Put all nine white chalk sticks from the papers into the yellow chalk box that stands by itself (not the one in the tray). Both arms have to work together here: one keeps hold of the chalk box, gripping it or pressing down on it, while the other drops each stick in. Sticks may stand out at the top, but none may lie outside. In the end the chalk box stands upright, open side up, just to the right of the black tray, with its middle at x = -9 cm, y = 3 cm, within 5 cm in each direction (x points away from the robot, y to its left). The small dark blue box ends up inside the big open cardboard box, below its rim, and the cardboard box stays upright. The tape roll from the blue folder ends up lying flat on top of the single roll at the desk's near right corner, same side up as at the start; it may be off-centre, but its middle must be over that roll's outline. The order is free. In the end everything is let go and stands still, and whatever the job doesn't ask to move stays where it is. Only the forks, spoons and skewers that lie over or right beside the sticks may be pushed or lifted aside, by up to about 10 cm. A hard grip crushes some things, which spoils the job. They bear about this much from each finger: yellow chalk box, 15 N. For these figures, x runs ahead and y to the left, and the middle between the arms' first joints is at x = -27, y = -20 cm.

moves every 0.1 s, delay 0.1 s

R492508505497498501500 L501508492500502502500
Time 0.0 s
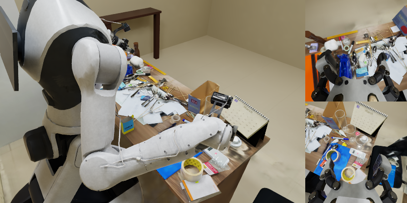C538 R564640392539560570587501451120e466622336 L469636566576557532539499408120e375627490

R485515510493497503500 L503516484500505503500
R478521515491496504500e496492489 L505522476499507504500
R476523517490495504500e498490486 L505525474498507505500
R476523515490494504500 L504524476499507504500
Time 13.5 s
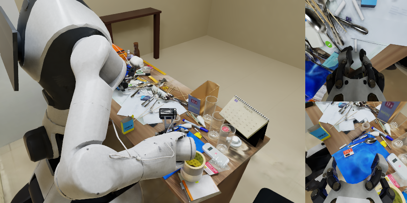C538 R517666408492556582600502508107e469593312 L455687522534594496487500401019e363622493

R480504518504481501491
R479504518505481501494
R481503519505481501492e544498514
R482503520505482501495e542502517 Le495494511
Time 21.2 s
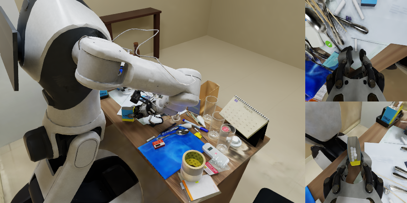C538 R469680456411541521523499597028e528594391 L455687522534594496487500401019e360617503

R499501517500518502500
R499501516500518502500
R499500509500511501500
R499500508501509501500
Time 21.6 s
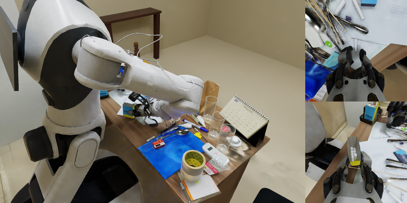C538 R469681463419540542546500589028e528596385 L455687522534594496487500401019e360617503

R500501511501511501500
R499502509500511502500
R499501506500508501500
R499501505500506501500
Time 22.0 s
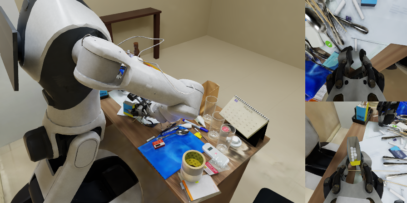C538 R469681467424538553557500582028e528598381 L455687522534594496487500401019e360617503

R499501505500506501500
R500502506500506501500
R500502506500506501500
R500502506500506500500
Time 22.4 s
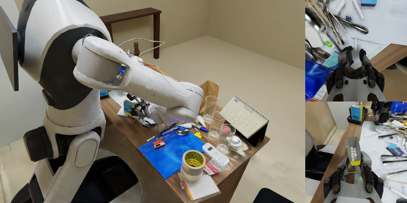C538 R469682469430538560565500576028e527600379 L455687522534594496487500401019e360617503

R499501502500503500500e497505493
Re498504495
hold
hold
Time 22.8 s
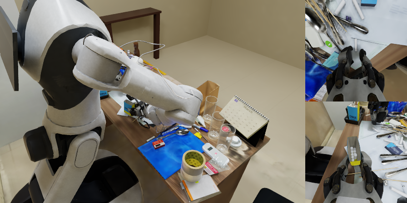C538 R468682470432538563568500573028e526601378 L455687522534594496487500401019e360617502

hold
L505507500
L508512499
L508511498
L506510498
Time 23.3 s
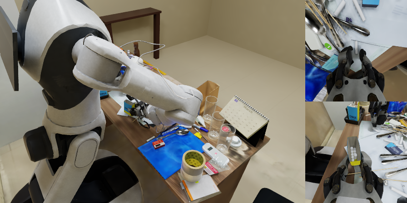C538 R469682470432538563568500573028e526601378 L456690522534594496487500401019e362618502

L504509499
L502508498
L502505499
L501505499
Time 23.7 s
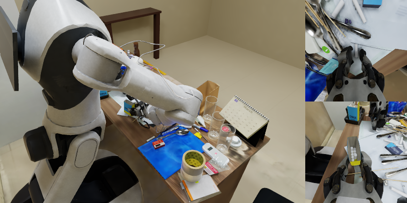C538 R469682470432538563568500573028e526601378 L458693522534594496487500401019e363619502

L501506499
L500507499
L501506499
L501503499500500499482
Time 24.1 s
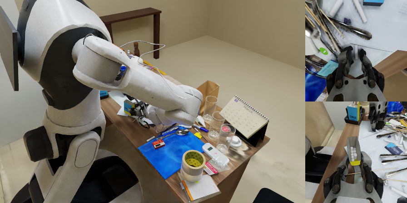C538 R468682470432538563568500573028e526601378 L458695522534594496487500401019e364620502

L500501498499500500482
L499501498499500500491
L499501499500500500494
L499501500500500500494
